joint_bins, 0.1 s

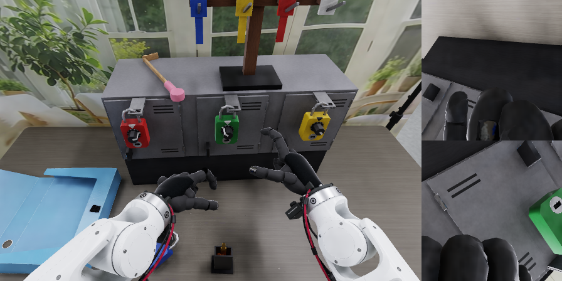R joints -99 -64 81 -107 -31 -6 -1, 481 -130 244, 32 90 -30, -95 29 -14, 94, tips -82 -97 194, -68 -212 194, -16 -120 109, -5 -119 103, 9 -115 89. L joints 89 -60 -54 -119 46 27 -16, 405 -12 198, -8 -80 -59, 99 0 -14, 42, tips -44 147 179, -26 191 179, -9 140 101, 4 137 77, 16 137 66. Camera 78 -9 697, 73 0 -69, 0 -100 0

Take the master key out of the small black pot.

128 128 128 128 128 128 128 255 128 128 128 128 128 128 128 128 128 128 128 128 128 128 128 126 128 132 128 130 129 127 105 128 128 128 128 128 128 128 128 128 128 128 128 128 128 128
